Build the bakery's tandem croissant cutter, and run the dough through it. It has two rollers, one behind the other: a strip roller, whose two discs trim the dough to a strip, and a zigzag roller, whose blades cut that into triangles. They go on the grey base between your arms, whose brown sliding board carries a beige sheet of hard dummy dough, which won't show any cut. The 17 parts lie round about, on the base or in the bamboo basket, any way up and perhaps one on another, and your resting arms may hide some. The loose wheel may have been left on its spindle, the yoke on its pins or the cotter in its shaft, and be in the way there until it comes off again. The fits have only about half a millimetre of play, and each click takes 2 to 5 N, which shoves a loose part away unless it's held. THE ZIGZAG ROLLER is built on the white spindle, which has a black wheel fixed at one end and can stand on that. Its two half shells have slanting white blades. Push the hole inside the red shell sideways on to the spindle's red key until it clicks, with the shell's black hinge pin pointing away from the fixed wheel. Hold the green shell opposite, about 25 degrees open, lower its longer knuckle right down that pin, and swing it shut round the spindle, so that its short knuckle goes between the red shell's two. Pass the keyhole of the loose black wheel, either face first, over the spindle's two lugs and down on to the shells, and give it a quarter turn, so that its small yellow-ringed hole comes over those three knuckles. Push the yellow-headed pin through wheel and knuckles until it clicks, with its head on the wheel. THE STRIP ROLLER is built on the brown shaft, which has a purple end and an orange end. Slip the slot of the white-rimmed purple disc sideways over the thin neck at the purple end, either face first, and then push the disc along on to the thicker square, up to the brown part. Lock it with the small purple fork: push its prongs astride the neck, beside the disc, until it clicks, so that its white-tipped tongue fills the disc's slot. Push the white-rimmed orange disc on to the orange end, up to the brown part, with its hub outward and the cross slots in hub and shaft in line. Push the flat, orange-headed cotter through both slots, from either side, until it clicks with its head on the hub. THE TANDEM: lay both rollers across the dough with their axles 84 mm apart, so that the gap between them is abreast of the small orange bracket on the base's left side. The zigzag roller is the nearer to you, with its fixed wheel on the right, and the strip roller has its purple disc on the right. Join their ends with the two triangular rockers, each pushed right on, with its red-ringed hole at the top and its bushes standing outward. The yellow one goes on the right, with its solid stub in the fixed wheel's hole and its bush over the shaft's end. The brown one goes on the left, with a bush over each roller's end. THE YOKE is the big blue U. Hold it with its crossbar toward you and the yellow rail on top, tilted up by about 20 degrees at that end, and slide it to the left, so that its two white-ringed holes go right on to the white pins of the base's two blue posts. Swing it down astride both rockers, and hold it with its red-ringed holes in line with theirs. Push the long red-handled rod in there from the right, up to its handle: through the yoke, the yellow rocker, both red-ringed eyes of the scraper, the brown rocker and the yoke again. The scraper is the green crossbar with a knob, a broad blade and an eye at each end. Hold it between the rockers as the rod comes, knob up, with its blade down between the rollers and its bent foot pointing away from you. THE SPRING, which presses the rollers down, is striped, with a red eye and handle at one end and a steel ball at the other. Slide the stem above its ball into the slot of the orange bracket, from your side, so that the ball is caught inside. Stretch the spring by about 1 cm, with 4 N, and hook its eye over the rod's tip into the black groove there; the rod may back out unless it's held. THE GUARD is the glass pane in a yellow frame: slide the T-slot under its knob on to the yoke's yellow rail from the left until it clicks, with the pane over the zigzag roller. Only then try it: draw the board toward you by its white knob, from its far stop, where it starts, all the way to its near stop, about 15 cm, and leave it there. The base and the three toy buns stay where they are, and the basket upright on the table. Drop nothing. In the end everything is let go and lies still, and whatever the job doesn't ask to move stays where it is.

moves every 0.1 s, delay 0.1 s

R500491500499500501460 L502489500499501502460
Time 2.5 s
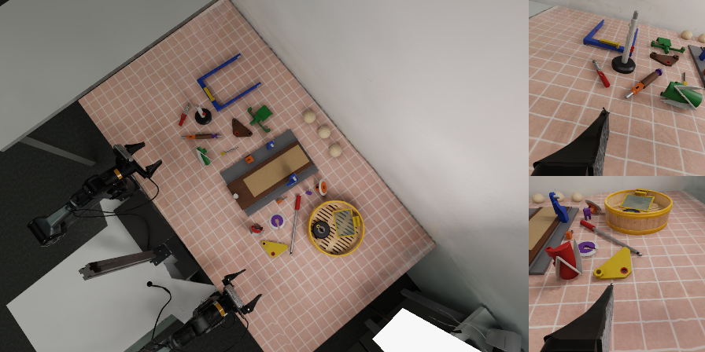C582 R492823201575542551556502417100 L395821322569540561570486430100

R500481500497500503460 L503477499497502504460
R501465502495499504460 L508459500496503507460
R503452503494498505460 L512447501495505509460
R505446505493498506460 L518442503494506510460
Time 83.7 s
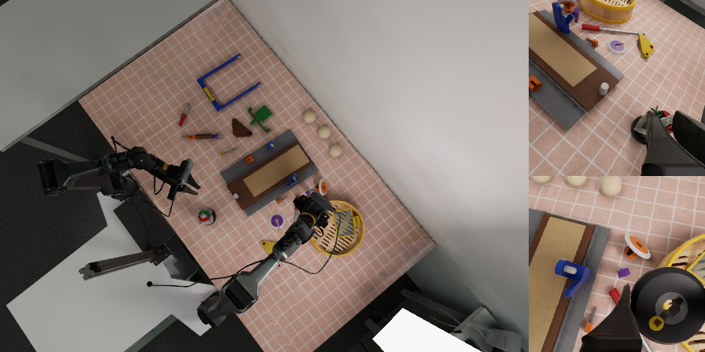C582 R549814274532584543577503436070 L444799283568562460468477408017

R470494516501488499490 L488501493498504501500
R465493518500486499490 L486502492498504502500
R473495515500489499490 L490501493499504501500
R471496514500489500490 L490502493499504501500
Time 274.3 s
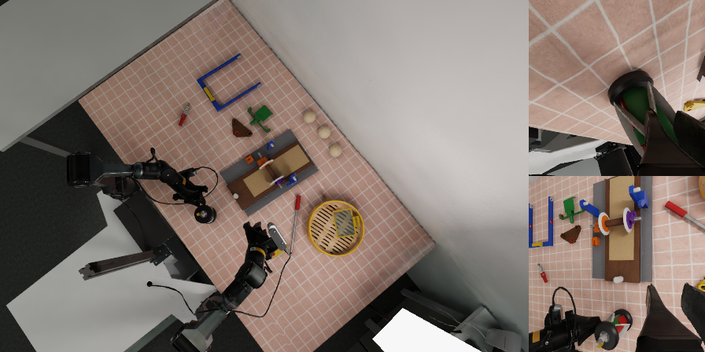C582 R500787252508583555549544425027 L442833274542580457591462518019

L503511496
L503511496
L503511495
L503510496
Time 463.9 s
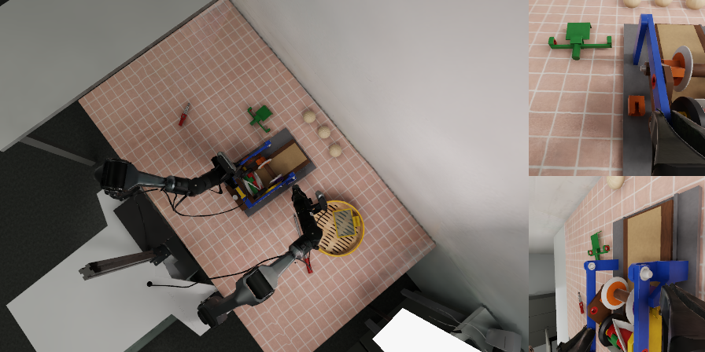C582 R533828290479554582533583454000 L478829311562564546560500420008

R505493490499502502534
R511486479498504503534
R518483470496509506523
R523482465494512510500
R520487470494511510500
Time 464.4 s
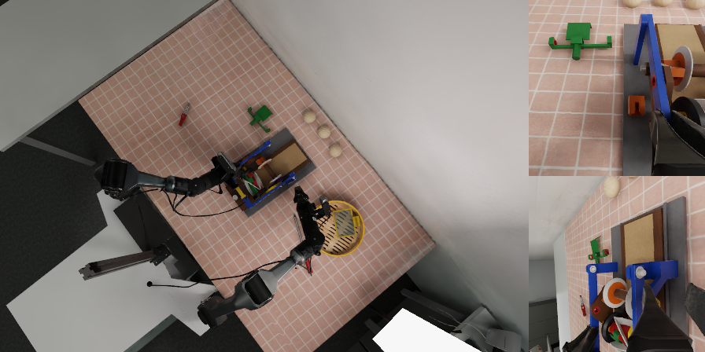C582 R537824285484555582528582450034 L478829311562564546560500420008

R518490469493512512500
R519490467493514512500
R515491473495511510500
R515493470494513511500
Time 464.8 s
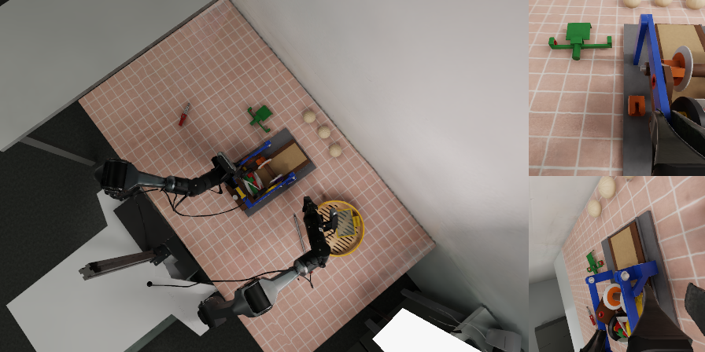C582 R544821275489560579510580441034 L478829311562564546560500420008

R515496466493514513500
R510497474495511510500
R510500470494512512500
R510503467493514513500
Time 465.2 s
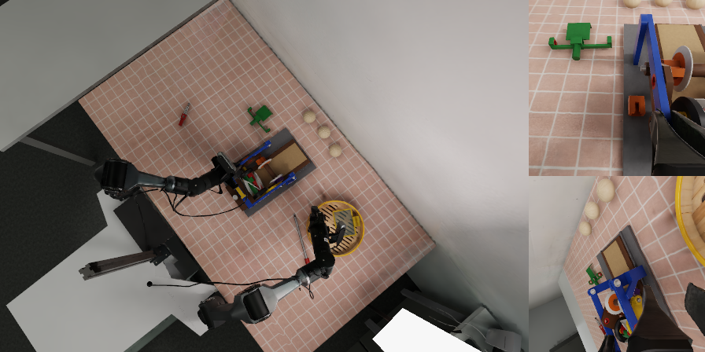C582 R550819265495564577494577436034 L478829311562564546560501420008

R511505461492517516500
R511507458492518517500
R508509458492518517500
R506511458492518518500
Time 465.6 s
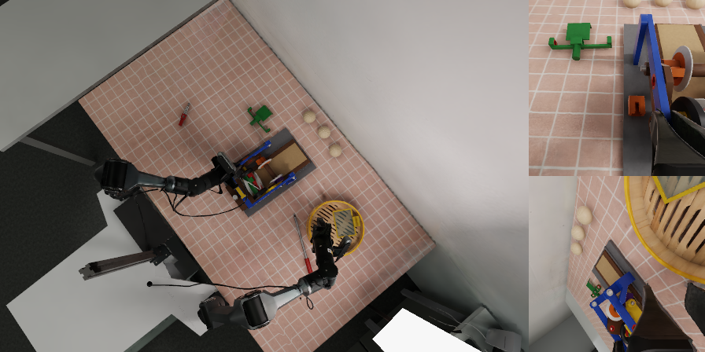C582 R554820254499569572471569433034 L478829311562564546559501420008

R504513459492518518500
R503514459492518518500
R500515460492518518500
R499516460492518518500
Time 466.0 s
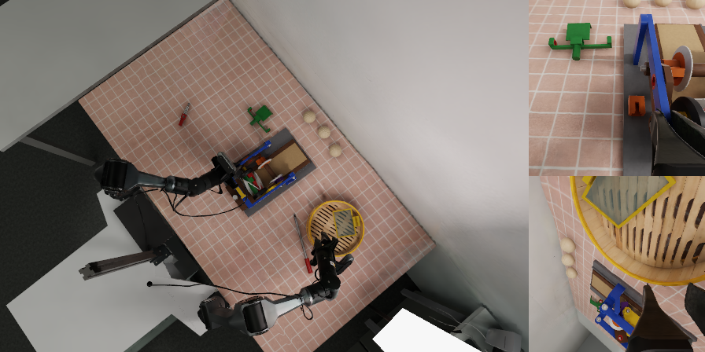C582 R556824241500575566446556437034 L478829311562564546559501420008

R497517461492518518500
R495518461492518518500
R493519462492518519500
R491519462493519519500
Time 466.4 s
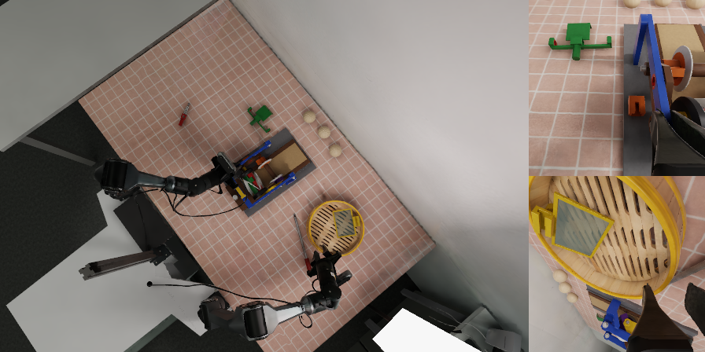C582 R556829228499581559426539445034 L478829311562564546559501420008

R489520462493519519500
R488520465493517518500
R490514475495512514500
R490512479495510512500
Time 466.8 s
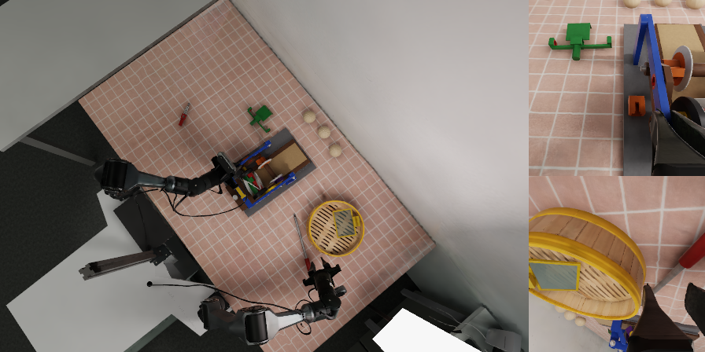C582 R554835217496585553411522459034 L478829311562564546559501420008

R490512481496509512500
R489513482496509512500
R490512484497508511500
R491511488498506509500
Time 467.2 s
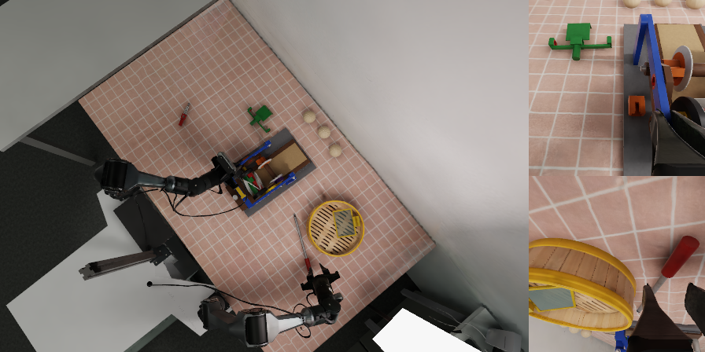C582 R552837211494586550407513467034 L478829311562564546559501419008

R492510490498505508500
R492510490498505508500
R491510490498505508500
R491510489498505509500
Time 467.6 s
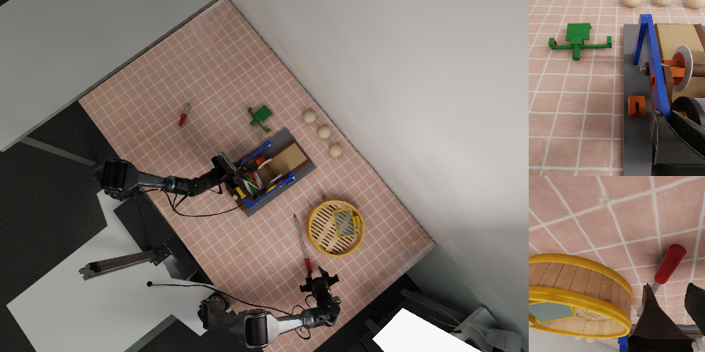C582 R551838209493587549405508471034 L478829311562564546559501419008

R491510490498505509500
R492509492498504507500
R493507494499503506500
R494506496499502505500
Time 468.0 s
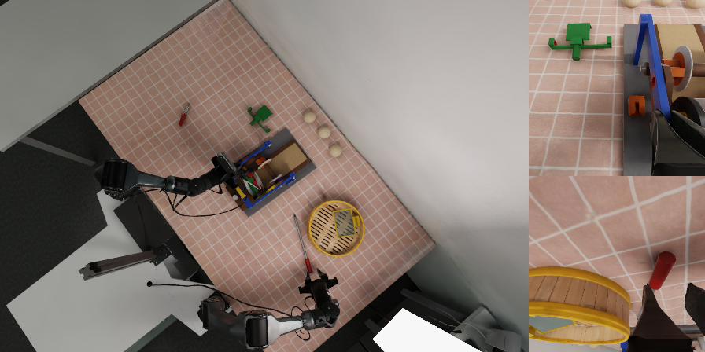C582 R550840207491587548403504475034 L478829311562564546559501419008

R495505496500501504500
R495505497500501504500
R495505497500501504500
R496504498500501504500
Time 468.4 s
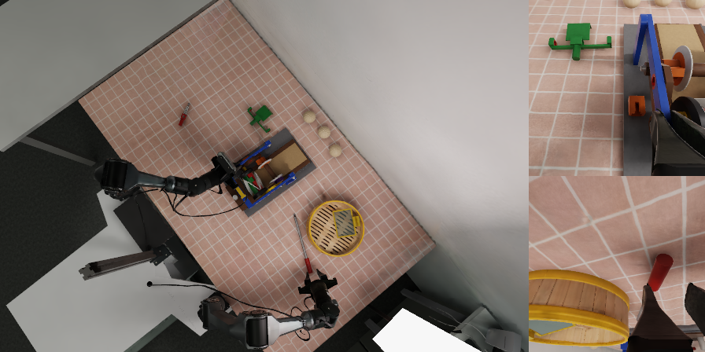C582 R550840206490587548403502475034 L478829311562564546559501419008

R497503499
R498502499
hold
hold
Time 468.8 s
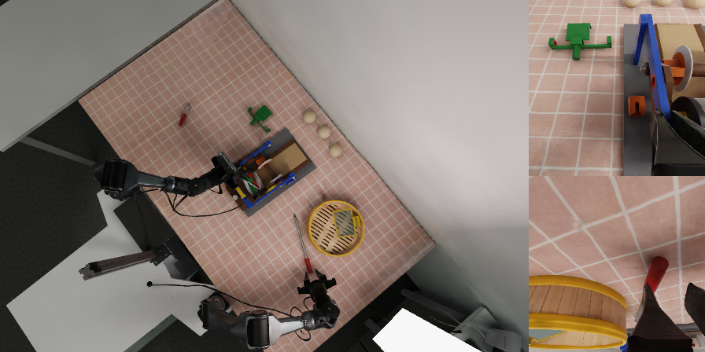C582 R548841206488587548403499476034 L478829311562564546559501419008

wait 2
R501508503499499499500
R500514505
R501516506498499499500
R502515507
R502512508
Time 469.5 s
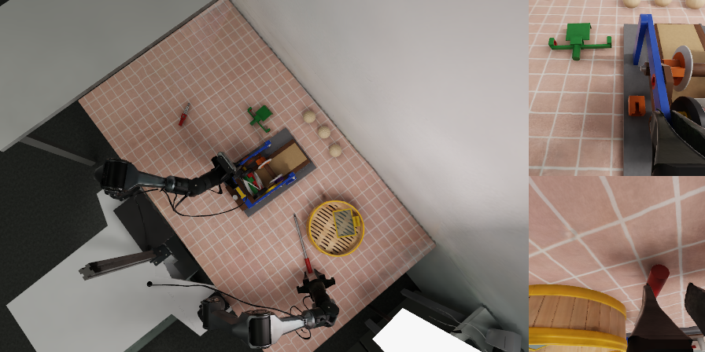C582 R548845206487587547403498477034 L478829311562564546559501419008

R502511507
R502510506
R502508505
R503508506
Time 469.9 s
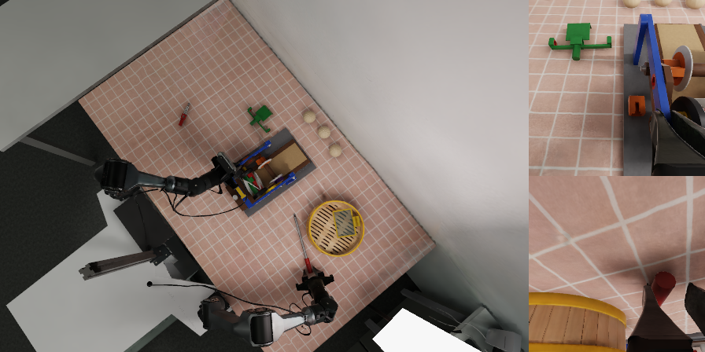C582 R547848208486588546403497476034 L478829311562564546559501419008

R503508507
R503507507
R502504506
R503502505
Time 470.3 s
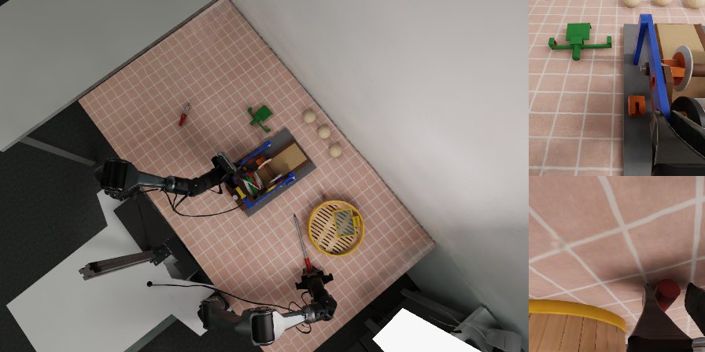C582 R547850208486588545403497476034 L478829311562564546559501419008

R503501504
R504500505
R504500505
R503500503
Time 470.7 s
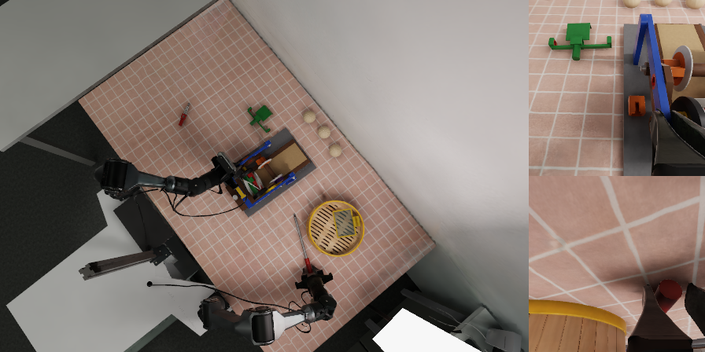C582 R547851209487588545403498476034 L478829311562564546559501419008

R502500502
hold
hold
hold
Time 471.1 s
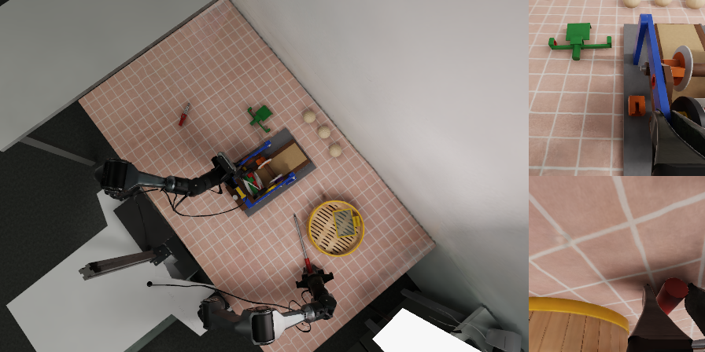C582 R548851209488588546403499476034 L478829311562564546559501419008

hold
R500500500500500500467
R500500500500500500467
R500500500500500500482
R500500500500500500484
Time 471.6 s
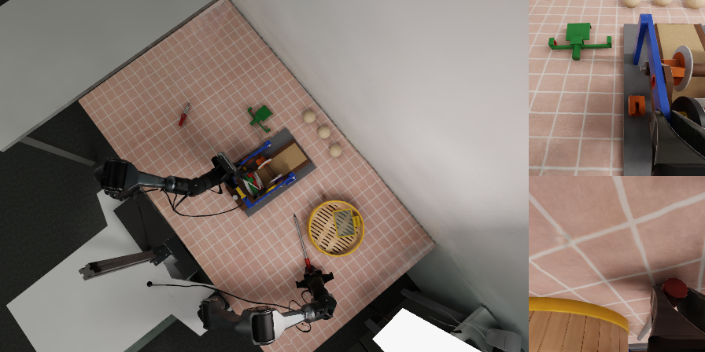C582 R548851209488588546403499476018 L478829311562564546559501419008

R500500500500500500484
R500500500500500500484
R500494500
R500488500
R500479500
R500469500
R500473500
R499482499
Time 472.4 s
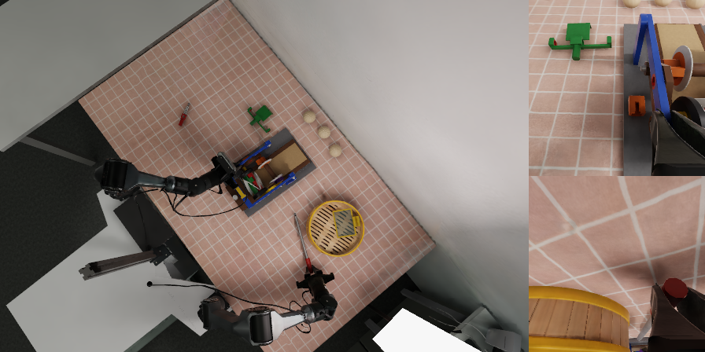C582 R548846210488588546403500476018 L478829311562564546559501419008

R498491499
R499493499
R499493499
R499493499
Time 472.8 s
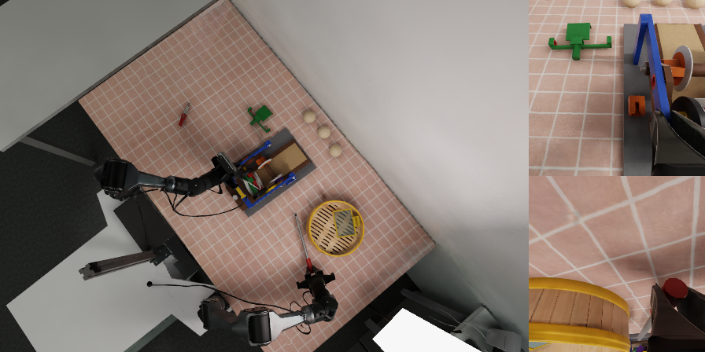C582 R548845210488588546403499476018 L478829311562564546559501419008

R499494499
R500496499
R500498500
hold
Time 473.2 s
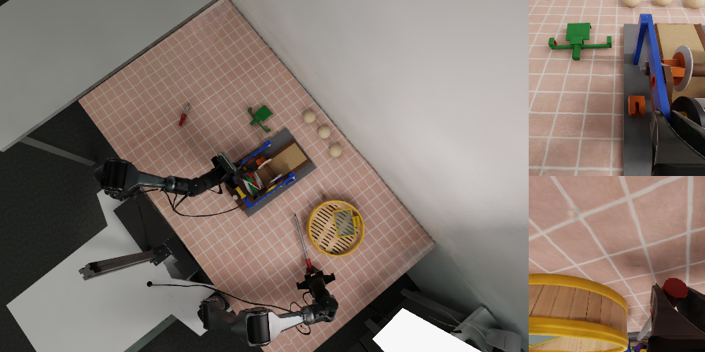C582 R548843210488588546403499476018 L478829311562564546559501419008

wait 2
R501494506502498496490
R503487512504496491490
R502482520507494486490
R501481526510493483490
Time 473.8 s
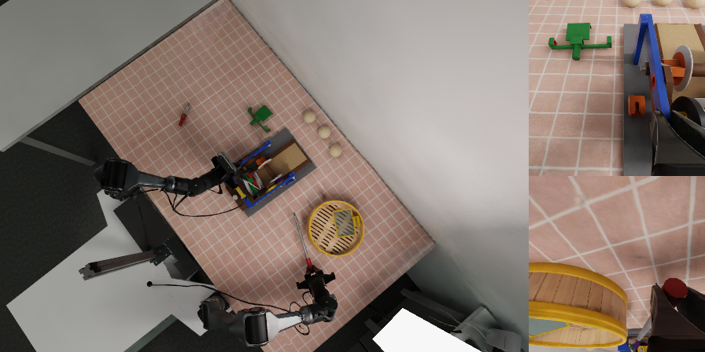C582 R548840211491588547404504473018 L478829311562564546559501419008

R498483529511492482490
R496486530511491481490
R492490529510491480490
R490494526509493481490
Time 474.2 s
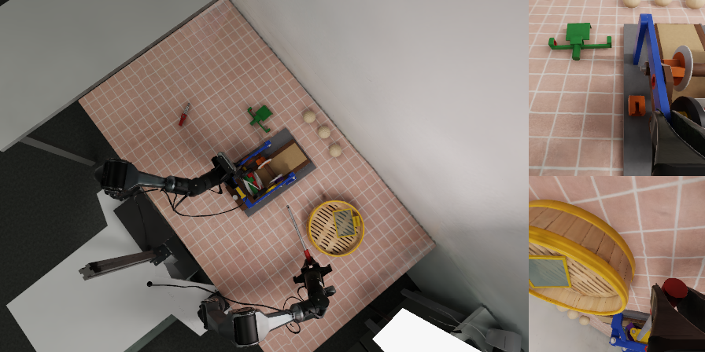C582 R546834221501583556410526464018 L478829311562564546559501419008

R493497518507496486490
R495498514505497487490
R496498511503498488490
R495498510502499489490
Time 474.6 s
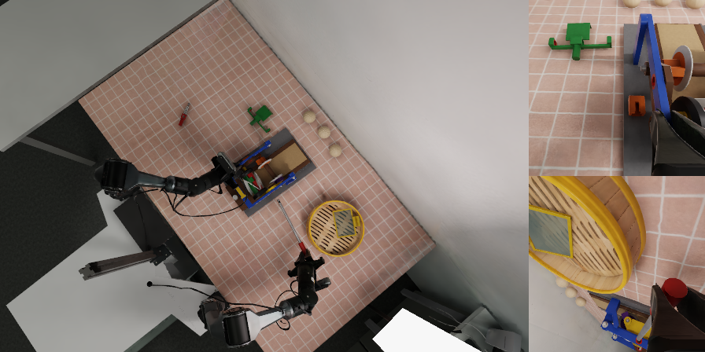C582 R542832227509577563418542460018 L478829311562564546559501419008

R497499507502500492490
R499500506501501495490
R499501506501501497490
R499502506
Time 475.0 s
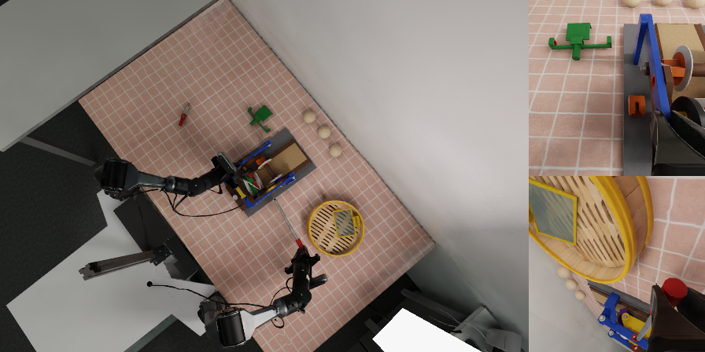C582 R540831230513575565423549459018 L478829311562564546559501419008

R499502506
R498502507
R500502505
R501502502
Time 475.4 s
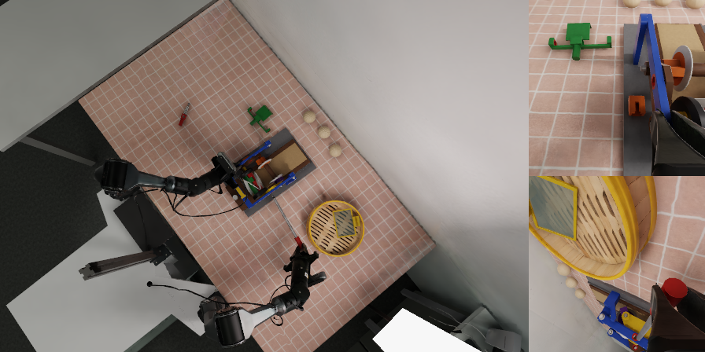C582 R539831233514575565424550459018 L478829311562564546559501419008

R502502500500503499490
R502502499500503500490
R503502499500503500490
R503502499
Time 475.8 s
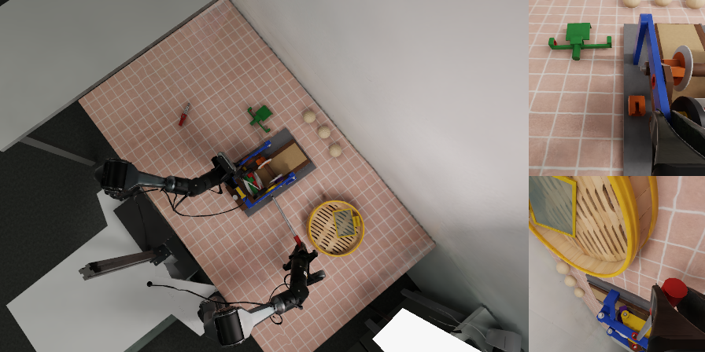C582 R538831233514575565424550458018 L478829311562564546559501419008

R502502499
R501502499
hold
hold
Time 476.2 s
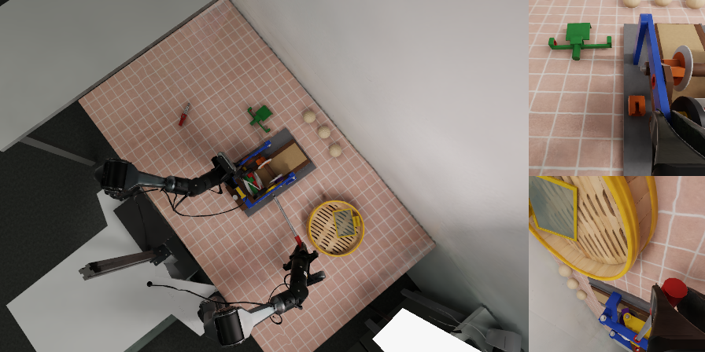C582 R539831233515575564423550460018 L478829311562564546559501419008

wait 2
R500500501
R499500502
R499500503
R500500504
R499500504
R499500504
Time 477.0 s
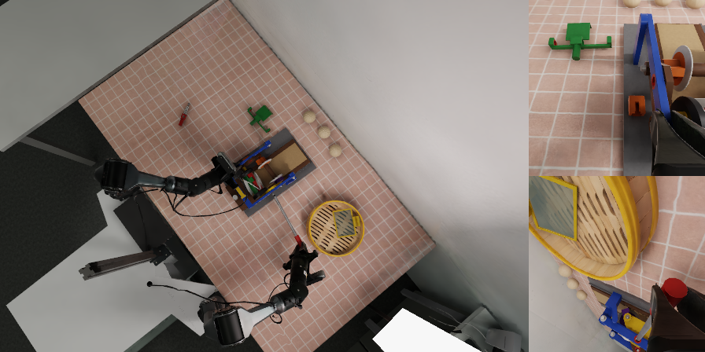C582 R539831234515575564423550460018 L478829311562564546559501419008

R499500504
R498500505
R498500505
R498500505
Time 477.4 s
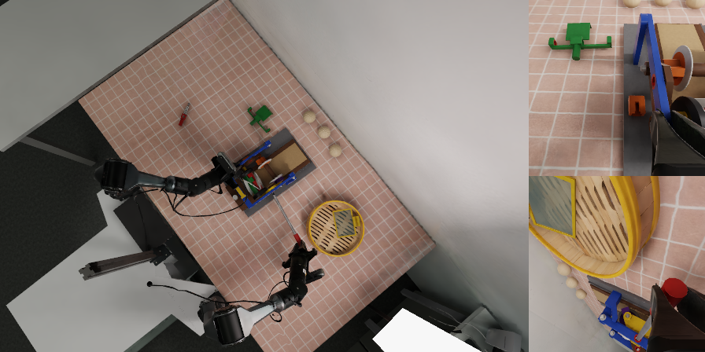C582 R538831235515575565423550460018 L478829311562564546559501419008

R499500503
hold
hold
hold
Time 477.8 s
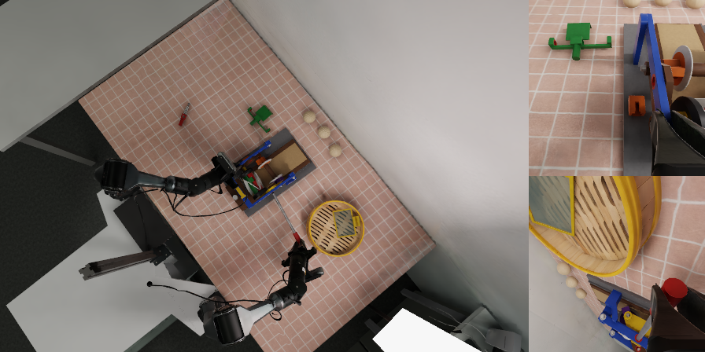C582 R538831236515575565423550460018 L478829311562564546559501419008

R500500501
hold
R501500502
R501500502
R501500502
R502500503500499500490
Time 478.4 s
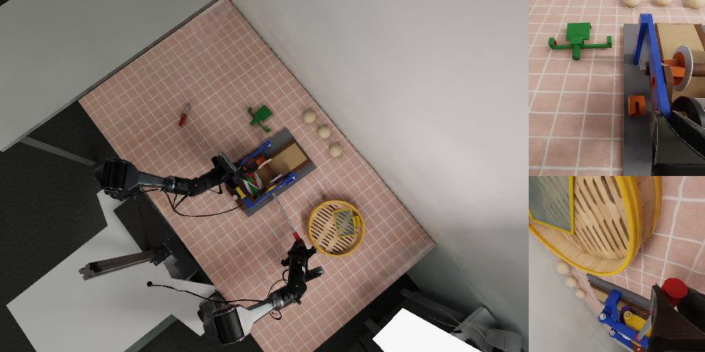C582 R537831237515575565423550460018 L478829311562564546559501419008

R502500503
R502500504
R503500505
R503500505500498500490
R503500505
